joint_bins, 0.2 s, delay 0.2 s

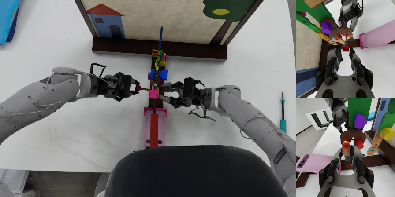R joints -50 -58 19 -59 -66 -46 -40, 377 -10 125, 11 99 -3, 98 -12 -16, 23. L joints 24 -43 8 -83 69 -27 24, 388 77 144, 8 -86 -50, -96 7 -28, 19. Camera 193 31 1072, 17 0 -99, 1 -100 0

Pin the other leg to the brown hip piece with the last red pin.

128 127 127 128 129 129 129 0 128 128 128 128 128 128 128 0
